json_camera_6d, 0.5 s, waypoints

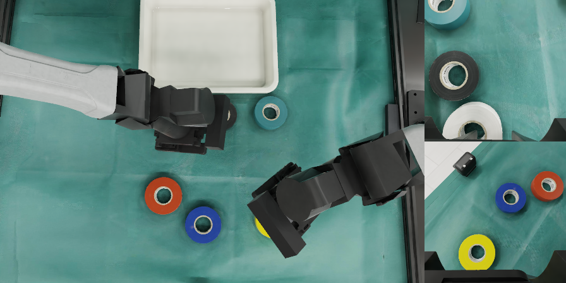R 124 105 688, -46 41 78, -58 -81 8, 47. L -70 -16 788, 37 22 90, -13 97 -18, 47. Camera 797, 4 -17 -98
{"right": {"position": [0.124, 0.105, 0.688], "rotation": [-0.668, 0.420, -0.615, -0.583, -0.809, 0.081], "gripper": 0.047}, "left": {"position": [-0.070, -0.016, 0.788], "rotation": [0.920, 0.054, -0.387, -0.133, 0.974, -0.181], "gripper": 0.047}}

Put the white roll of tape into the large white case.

{"right": {"position": [0.134, 0.110, 0.703], "rotation": [-0.683, 0.440, -0.584, -0.596, -0.797, 0.097], "gripper": 0.046}, "left": {"position": [-0.068, -0.016, 0.788], "rotation": [0.920, 0.053, -0.389, -0.133, 0.974, -0.181], "gripper": 0.047}}
